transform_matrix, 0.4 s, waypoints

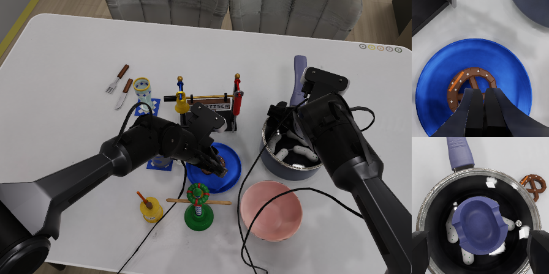R 471 -190 165, 50 -14 -85, -27 -96 0, 78. L 421 -5 69, 30 -39 -87, -61 -78 14, 0. Camera 116 -37 698, 49 7 -87, 14 -99 0
right matrix: 0.822 -0.273 0.500 0.471 -0.235 -0.962 -0.139 -0.190 0.519 -0.003 -0.855 0.165; gripper: 0.078
left matrix: 0.734 -0.612 0.296 0.421 -0.493 -0.779 -0.388 -0.005 0.468 0.139 -0.873 0.069; gripper: 0.000

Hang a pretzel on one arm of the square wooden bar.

left matrix: 0.722 -0.624 0.300 0.423 -0.507 -0.771 -0.384 -0.004 0.471 0.125 -0.873 0.067
